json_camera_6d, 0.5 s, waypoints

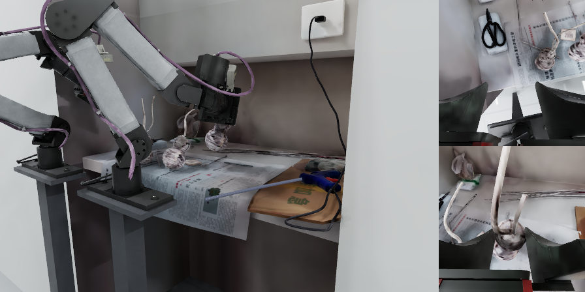R 12 -78 897, 25 -3 97, 96 16 -25, 51. L -374 -133 994, 60 47 64, 66 15 -73, 86. Camera 258, 0 -98 -20
{"right": {"position": [0.012, -0.078, 0.897], "rotation": [0.147, -0.987, -0.071, 0.956, 0.160, -0.246], "gripper": 0.051}, "left": {"position": [-0.374, -0.133, 0.994], "rotation": [0.444, -0.869, 0.219, 0.663, 0.154, -0.733], "gripper": 0.086}}

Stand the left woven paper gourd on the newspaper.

{"right": {"position": [-0.002, -0.028, 0.819], "rotation": [0.139, -0.990, 0.031, 0.893, 0.111, -0.437], "gripper": 0.009}, "left": {"position": [-0.375, -0.133, 0.994], "rotation": [0.443, -0.869, 0.220, 0.664, 0.154, -0.732], "gripper": 0.087}}
